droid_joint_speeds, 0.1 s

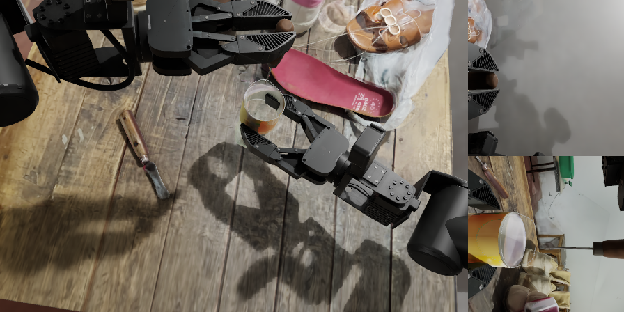R joints 99 -120 -55 -111 -62 -31 -4, 445 -24 114, 48 86 -16, 88 -48 0, 65. L joints -52 57 -53 -120 70 11 -21, 456 -21 316, 28 -96 -1, -96 -28 0, 24. Camera 153 28 710, 33 -4 -94, 15 -98 9

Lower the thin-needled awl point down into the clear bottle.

[0.00, 0.00, 0.00, 0.00, 0.00, 0.00, 0.00, 0.44, 0.01, -0.02, -0.01, 0.01, -0.02, 0.01, 0.01, 0.92]
